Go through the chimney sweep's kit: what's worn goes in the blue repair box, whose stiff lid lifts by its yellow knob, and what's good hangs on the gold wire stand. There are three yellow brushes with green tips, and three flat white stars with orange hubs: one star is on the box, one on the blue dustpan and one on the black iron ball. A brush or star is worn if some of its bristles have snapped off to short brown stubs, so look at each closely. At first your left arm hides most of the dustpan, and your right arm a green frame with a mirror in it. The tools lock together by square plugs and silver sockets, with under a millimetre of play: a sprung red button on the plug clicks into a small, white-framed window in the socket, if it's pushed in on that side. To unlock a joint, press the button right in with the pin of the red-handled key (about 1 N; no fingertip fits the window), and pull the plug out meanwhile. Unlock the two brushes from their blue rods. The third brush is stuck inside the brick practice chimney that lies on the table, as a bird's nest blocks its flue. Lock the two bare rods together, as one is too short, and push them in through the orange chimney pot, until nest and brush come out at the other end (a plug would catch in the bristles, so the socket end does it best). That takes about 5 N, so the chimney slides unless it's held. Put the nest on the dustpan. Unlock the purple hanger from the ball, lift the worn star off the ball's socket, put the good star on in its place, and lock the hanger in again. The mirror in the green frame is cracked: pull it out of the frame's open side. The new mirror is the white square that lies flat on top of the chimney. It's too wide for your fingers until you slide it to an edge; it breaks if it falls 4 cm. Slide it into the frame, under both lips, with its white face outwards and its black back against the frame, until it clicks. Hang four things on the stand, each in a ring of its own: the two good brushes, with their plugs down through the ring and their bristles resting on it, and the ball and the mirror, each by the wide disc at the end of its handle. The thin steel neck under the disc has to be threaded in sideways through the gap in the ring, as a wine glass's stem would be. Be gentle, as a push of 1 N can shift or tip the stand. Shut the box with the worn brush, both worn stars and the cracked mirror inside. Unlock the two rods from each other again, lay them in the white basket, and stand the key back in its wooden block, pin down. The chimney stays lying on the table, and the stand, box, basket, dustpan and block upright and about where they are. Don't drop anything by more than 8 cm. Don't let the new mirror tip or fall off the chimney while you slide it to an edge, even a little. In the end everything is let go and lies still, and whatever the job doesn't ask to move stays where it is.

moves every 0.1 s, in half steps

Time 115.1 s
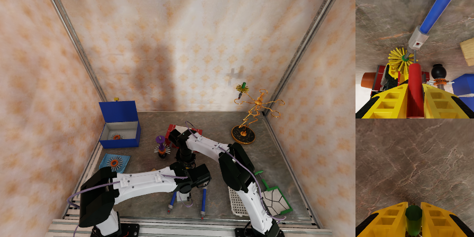C547 R504699351502600501593499464015 L497679330493583555401500487016

R499500502502500501492
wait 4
L497506498
L495510496
L494510495
L492512494
L489512495
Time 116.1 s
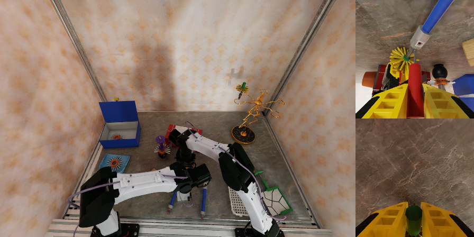C547 R504699351502600501593499464015 L498679330493583556401501487016

L489512495
L488512493
L488512493
L489508495
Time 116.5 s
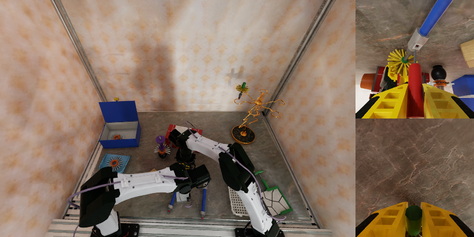C547 R504699351502600502593499464015 L497681329492583555401500487016

L495502496
hold
hold
hold
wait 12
